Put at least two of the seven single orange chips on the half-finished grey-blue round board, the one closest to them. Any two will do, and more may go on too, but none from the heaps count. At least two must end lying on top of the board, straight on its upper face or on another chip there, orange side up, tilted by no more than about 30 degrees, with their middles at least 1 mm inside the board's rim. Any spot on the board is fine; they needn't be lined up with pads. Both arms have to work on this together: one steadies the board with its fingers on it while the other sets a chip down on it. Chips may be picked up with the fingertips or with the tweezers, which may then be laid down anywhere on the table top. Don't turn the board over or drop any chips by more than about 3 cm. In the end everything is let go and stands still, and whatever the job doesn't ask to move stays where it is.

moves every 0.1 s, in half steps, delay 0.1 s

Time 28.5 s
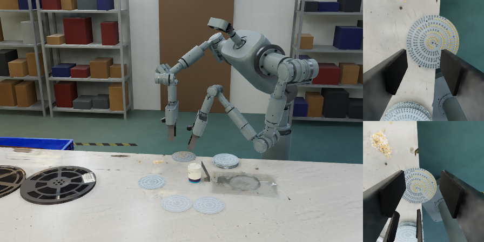C520 R490689699499600501515499599051e487633782 L513696686467594502507500600049e598679658

hold
hold
hold
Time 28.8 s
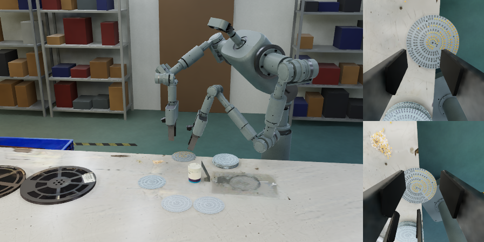C520 R490689699499600501515499599051e487633782 L513696686467594502507500600049e598679658

done
